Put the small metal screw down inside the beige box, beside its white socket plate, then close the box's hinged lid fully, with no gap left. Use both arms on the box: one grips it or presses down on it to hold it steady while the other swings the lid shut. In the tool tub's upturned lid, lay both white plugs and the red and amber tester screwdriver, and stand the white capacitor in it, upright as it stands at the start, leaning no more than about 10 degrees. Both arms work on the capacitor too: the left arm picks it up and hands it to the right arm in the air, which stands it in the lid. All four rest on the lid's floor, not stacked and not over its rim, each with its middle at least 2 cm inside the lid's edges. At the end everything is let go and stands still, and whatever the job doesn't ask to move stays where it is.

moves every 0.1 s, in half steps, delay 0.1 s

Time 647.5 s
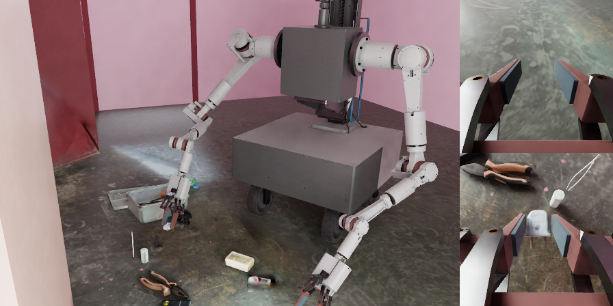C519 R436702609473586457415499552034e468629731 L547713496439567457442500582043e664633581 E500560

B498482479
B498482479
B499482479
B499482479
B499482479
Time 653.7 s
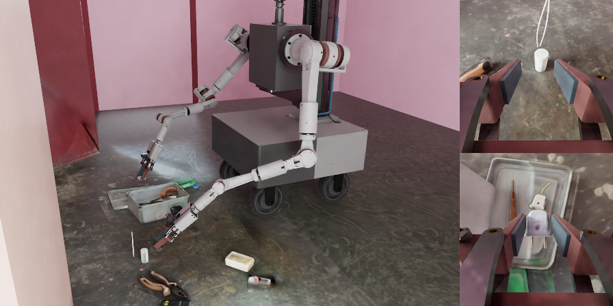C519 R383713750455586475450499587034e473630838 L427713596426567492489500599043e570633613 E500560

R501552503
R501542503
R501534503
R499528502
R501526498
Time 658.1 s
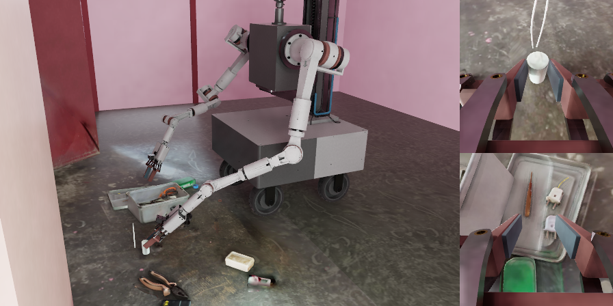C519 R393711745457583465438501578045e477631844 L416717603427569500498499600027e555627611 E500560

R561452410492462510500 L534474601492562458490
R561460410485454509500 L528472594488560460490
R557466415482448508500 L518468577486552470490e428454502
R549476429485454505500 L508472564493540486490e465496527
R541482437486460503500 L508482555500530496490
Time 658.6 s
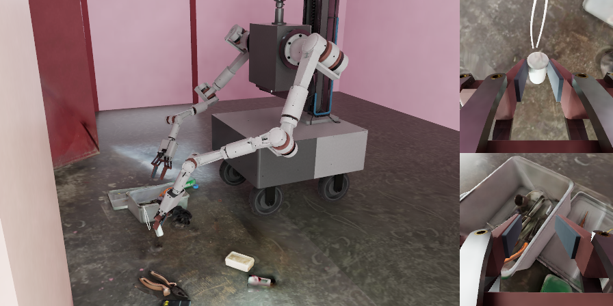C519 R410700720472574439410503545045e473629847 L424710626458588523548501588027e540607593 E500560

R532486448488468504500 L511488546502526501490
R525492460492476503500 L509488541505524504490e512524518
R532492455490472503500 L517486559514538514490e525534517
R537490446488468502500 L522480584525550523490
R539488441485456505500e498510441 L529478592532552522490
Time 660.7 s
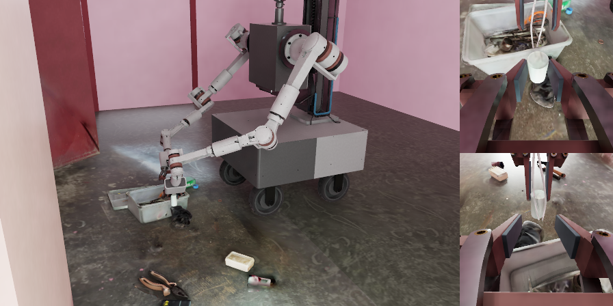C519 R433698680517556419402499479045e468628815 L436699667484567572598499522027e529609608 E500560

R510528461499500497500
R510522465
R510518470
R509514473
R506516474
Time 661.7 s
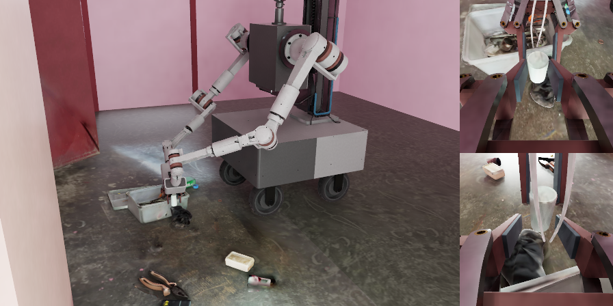C519 R437706668518556419402500479045e472627798 L436699667484567572598499522027e529609608 E500560

R500500500500500500460
R500500500500500500468
R500500500500500500474
R500502500500500500474
R500500500500500500474
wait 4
L500502500500500500515
L500502500500500500515
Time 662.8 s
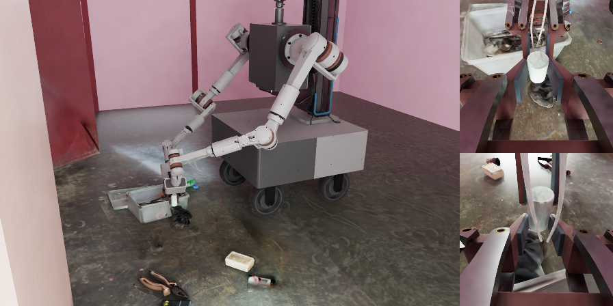C519 R436706668517556419402500479026e472627798 L436699667485567572598499522027e529609608 E500560

L500500500500500500513
hold
hold
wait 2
R497496518 L503488486
R493490538 L505474472
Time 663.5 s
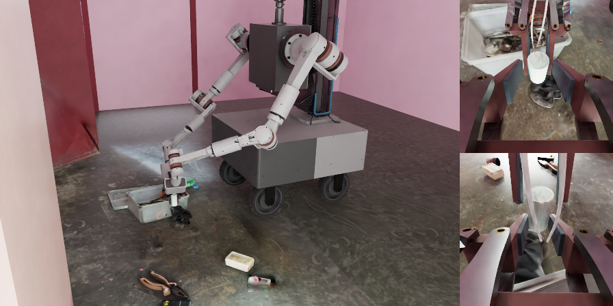C519 R436705669517556419402500479026e472627799 L436698667485567572598499522040e529609607 E500560

R482486553 L508466460
R479486563 L510460454
R467488571500522500490 L507470462
R457488578500542500490 L505478472
R456488596502548501490 L504488486
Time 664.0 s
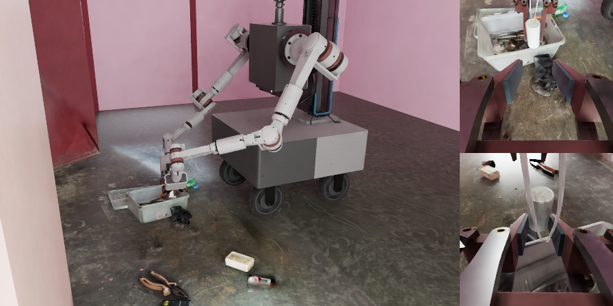C519 R430701683508556417400500491026e472630818 L438690658484567572598499522040e533607599 E500560

R445484607502552501490 L500498496
R448488604499550502490
R452492595499546502490e560510575
R461496579502536501490
R467496564500528500490
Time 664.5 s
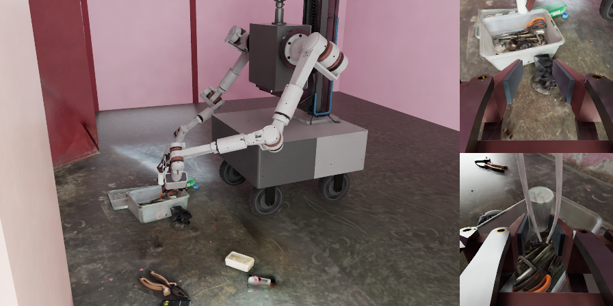C519 R416697709470556423407500536026e484634844 L438689656484567572598499522040e534606598 E500560

R478500547500522500490
R484502534500516500490
R480506539498522499490
R472512551500530500490
R467536564500534500490
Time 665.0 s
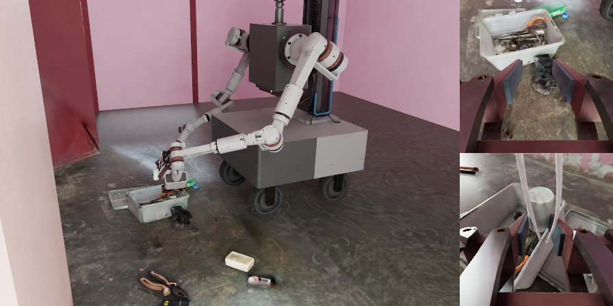C519 R408698722452556432418499557026e498637847 L438689656484567572598499522040e534606598 E500560

R461556573499536497490
R470570563501530498490
R478574547501524498490
R485562531499520497490
R490550520498518499490
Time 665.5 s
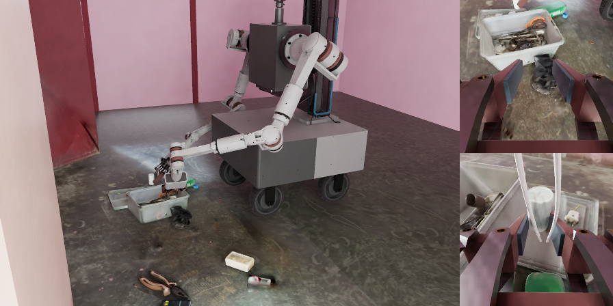C519 R400713738436556448436499577026e512641838 L438689656484567572598499522040e534606598 E500560

R491540511500510500490
R492534503
R490534502
R490534502
R492532499
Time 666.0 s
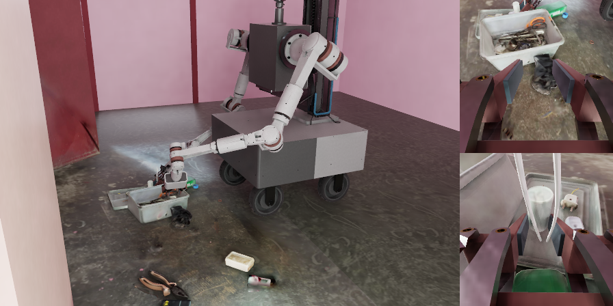C519 R397723740432556452441499581026e511641834 L438689656484567572598499522040e534606598 E500560

R493530495
R497516497
hold
hold
hold
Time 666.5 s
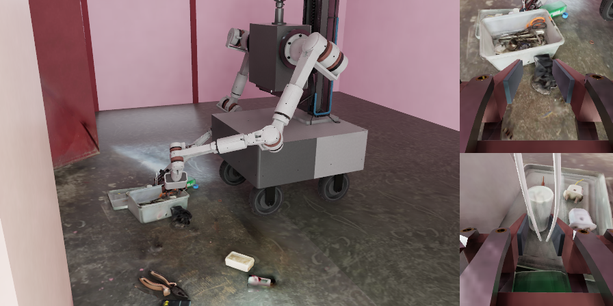C519 R396728740433556452441499581026e507641833 L438689656484567572598499522040e534606598 E500560

R500500500500500500515
R500500500500500500515
R500500500500500500513
hold
hold
hold
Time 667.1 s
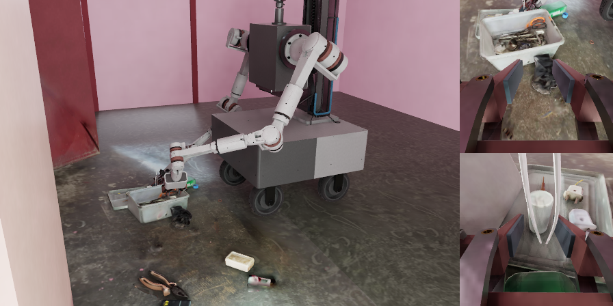C519 R396728740433556452441499581039e508641834 L438689656484567572598499522040e534606598 E500560

hold
R511488509
R523476518
R529466523
R534462527
R538452529
R540446529
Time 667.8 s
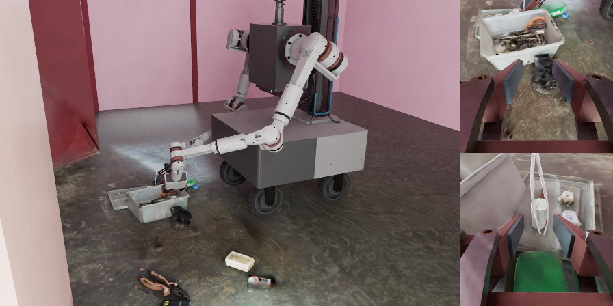C519 R403719745433556451441500581039e519641838 L438689656484567572598499522040e534606598 E500560

R538444529
R538444529
R528456522
R519472517
R510486508
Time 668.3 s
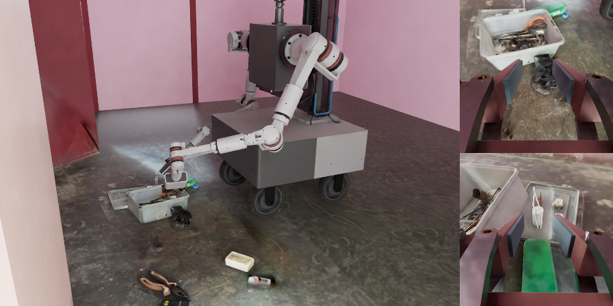C519 R412706751433556451441500581039e533639843 L438689656484567572598499522040e534606598 E500560

R504498502
hold
hold
hold
hold
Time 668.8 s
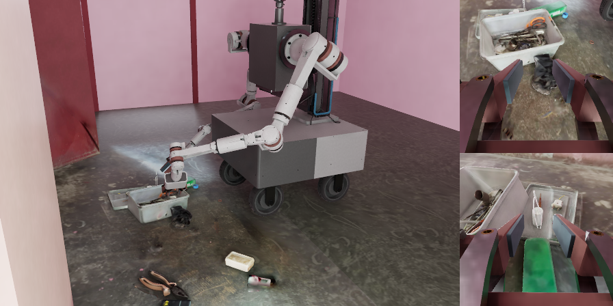C519 R413704752432555451441500581039e535638844 L438689657484567572598499522040e534606598 E500560

hold
hold
hold
hold
hold
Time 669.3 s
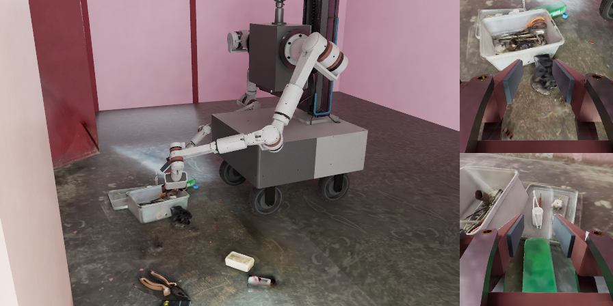C519 R413704752432555451441500581039e535638844 L438689657484567572598499522040e534606598 E500560

hold
hold
hold
hold
hold
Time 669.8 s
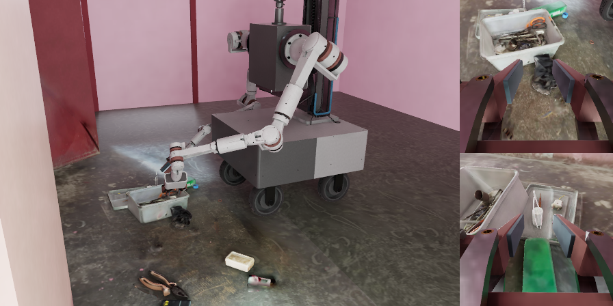C519 R413704752432555451441500581039e535638844 L438689657484567572598499522040e534606598 E500560

done
